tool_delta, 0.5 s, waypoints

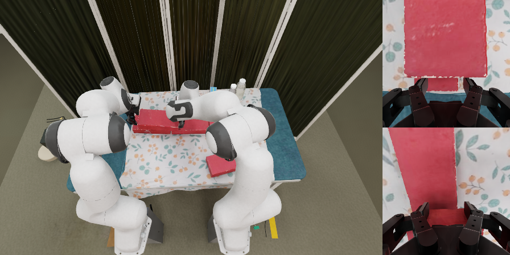R -60 1025 675, -19 98 1, -4 1 -100, 60. L -321 1005 684, 19 98 4, -3 5 -100, 59. Camera 1136, 0 85 53, 100 0 0

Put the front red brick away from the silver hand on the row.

R502464519498498496501 L522472543495502496499
